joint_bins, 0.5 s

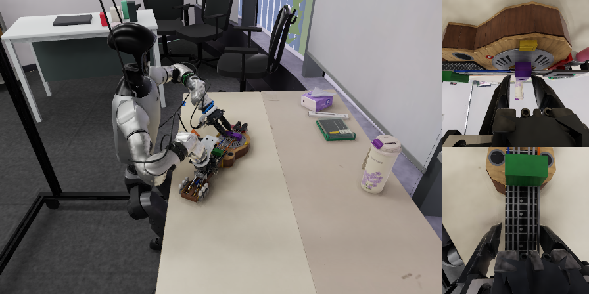R joints -39 -66 37 -37 60 66 9, 226 -90 34, 23 45 -86, 89 -46 0, 57. L joints -51 68 -52 -32 83 -34 -37, 298 84 78, 62 -34 -70, 48 88 0, 35. Camera 257 -963 768, 1 81 -59, 100 -2 0

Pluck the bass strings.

128 128 128 128 128 128 129 182 133 165 145 95 98 137 127 112
